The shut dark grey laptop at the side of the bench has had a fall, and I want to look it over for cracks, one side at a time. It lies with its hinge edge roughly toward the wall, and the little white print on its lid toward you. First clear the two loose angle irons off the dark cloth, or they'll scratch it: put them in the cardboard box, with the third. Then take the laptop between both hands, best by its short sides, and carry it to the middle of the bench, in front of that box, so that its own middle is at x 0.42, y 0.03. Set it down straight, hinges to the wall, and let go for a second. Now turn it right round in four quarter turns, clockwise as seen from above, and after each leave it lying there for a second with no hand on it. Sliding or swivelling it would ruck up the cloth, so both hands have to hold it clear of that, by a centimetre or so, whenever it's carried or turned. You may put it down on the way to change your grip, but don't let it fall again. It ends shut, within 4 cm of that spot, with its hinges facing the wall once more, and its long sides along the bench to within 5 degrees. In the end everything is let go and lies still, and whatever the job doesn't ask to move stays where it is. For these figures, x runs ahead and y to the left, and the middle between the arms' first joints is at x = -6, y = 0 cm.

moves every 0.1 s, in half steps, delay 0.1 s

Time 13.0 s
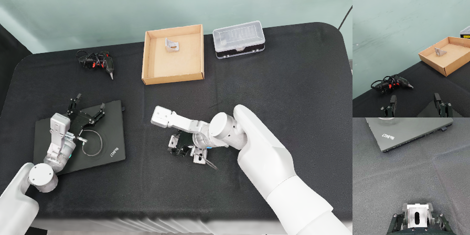C561 R450713335433571522531500595035e534655253 L392694369534513593587533463070e345662234

hold
R502458502502510502490
R502414506504522504490
R502414532509530507490
R506444552509532507490
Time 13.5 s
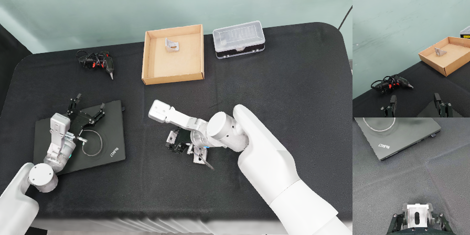C561 R450704337435570531542499591035e536656251 L392694369534513593587533463070e345662234

R509474564507532508490
R507486572509530507490
R504496550504520506490
R504496550504520506490
R511494567506528506490
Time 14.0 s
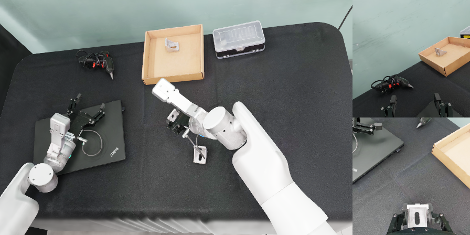C561 R453700352442564550563496577035e530660250 L392694369534513593587533463070e345662234

R506496552504522506490
R504496550504522506490
R509496566506528506490
R504494552504520506490
R504492554504520506490
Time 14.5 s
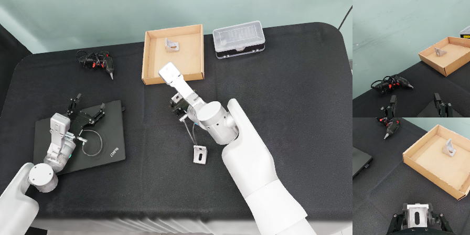C561 R456700366453560565579496561035e521663252 L392694369534513593587533463070e345662234

R511490569506528506490
R504490554506522506490
R504492554506520506490
R513494567506528506490
R504490556504522506490
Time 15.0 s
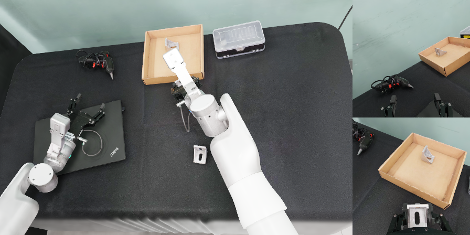C561 R459700381466555576590496543035e511663257 L392694369534513593587533463070e345662234

R502490552504520506490
R510492557506522504490
R504492554504520504490
R500492532502512504490
R500490528504510504490e494480523
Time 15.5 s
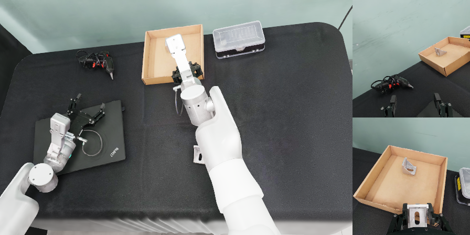C561 R461700393479552583597498526035e500659264 L392694369534513593587533463070e345662234

R504494530504512502490e496476524
R506492530504510500490
R502492524502508502490
R499494518502506502490
R499492518502506502490
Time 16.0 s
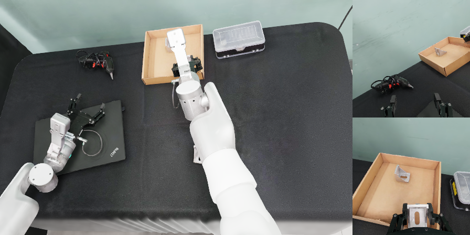C561 R462700399486550585598499518035e497655268 L392694369534513593587533463070e345662234

R501492518502506502490
R499490518502506502490
R501492516502506502490
R499492510e503486512
R498494506e509490507
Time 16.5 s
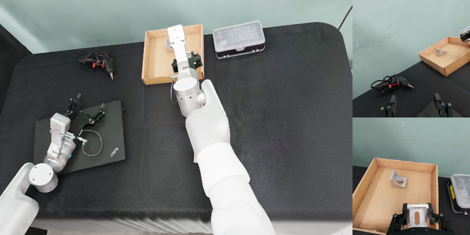C561 R463700403489549586599500513035e494651271 L392694369534513593587533463070e345662234

R502494504
R502494504
R500494502
R500494502
R500496502
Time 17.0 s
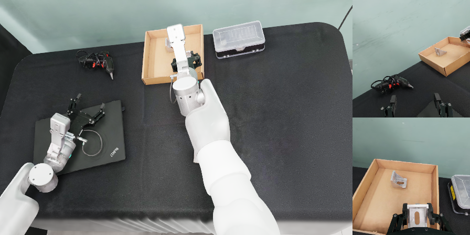C561 R463699403489549587599499513035e495650272 L392694369534513593587533463070e345662234

hold
hold
R502520504
R504542506
R500544500
R496532498
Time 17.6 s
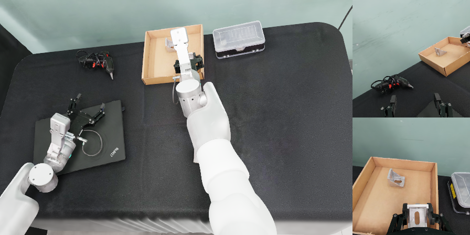C561 R464704404490548587599500512035e494648273 L392694369534513593587533463070e345662234

R494514500500498500514
R494504498500498500512
R496498500500498500510
hold
hold
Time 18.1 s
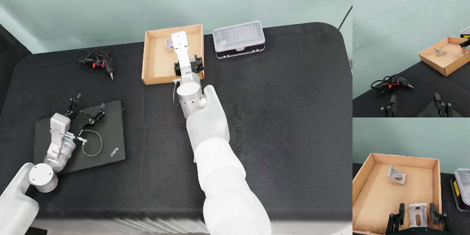C561 R463706404489548587599500513046e492647274 L392694369534513593587533463070e345662234

hold
hold
R499464486
R498424474
R502438452498504502524
R503472436492508503524e547544456
